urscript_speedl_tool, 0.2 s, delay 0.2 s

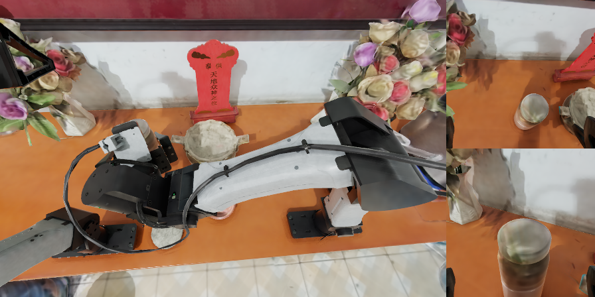R -191 355 234, -47 24 85, 87 -2 49, 97. L -295 161 236, 6 62 79, 99 -12 2, 98. Camera 566, 2 84 54, 100 -3 0

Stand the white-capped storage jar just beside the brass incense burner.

halt
